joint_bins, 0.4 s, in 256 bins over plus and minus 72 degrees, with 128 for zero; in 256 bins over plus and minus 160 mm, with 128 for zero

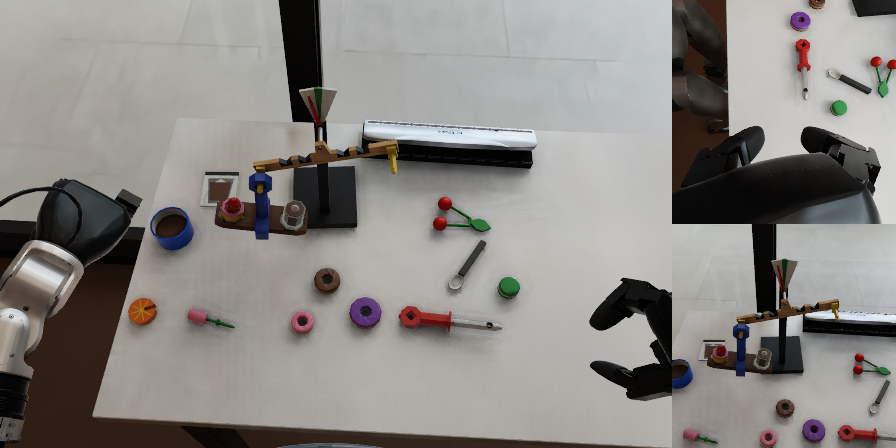R joints 42 -63 -31 -32 11 22 8, 197 -272 126, 16 55 -82, 98 -15 9, 33, tips -14 57 126, -14 99 124, -48 37 56. L joints -13 56 -1 2 65 -17 -11, 328 289 96, 14 21 -97, 86 -51 1, 66, tips 29 47 123, 30 124 129, 51 42 48. Camera 0 -6 709, 50 1 -86, 1 -100 -1

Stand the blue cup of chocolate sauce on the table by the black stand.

128 128 128 128 128 128 128 80 128 128 128 128 128 128 128 128 128 107 110 111 144 142 135 127 195 128 128 128 128 128 128 128 128 128
